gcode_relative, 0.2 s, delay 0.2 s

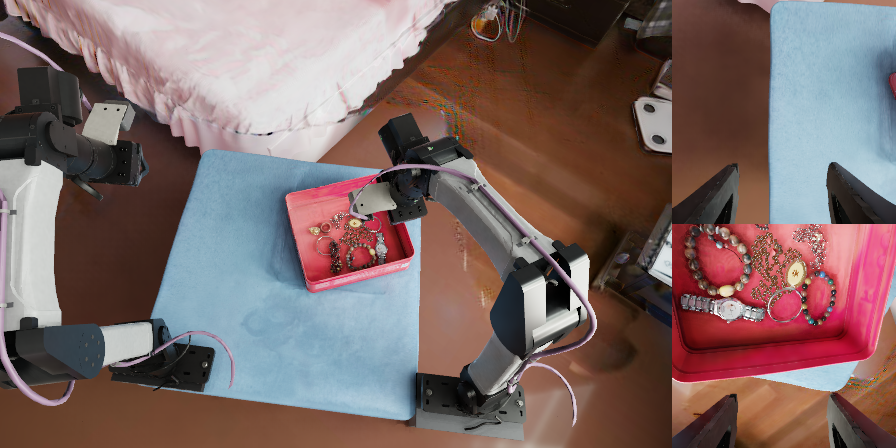R 332 -113 181, 23 13 -96, 88 38 27, 45. L 272 358 311, 47 -1 -88, 2 -100 2, 45. Camera -104 -30 908, 46 3 -89, 11 -99 2

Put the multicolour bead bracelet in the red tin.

T1 G91 G1 X0.0 Y0.0 Z0.0 A0.0 B0.0 C0.0 S45.0
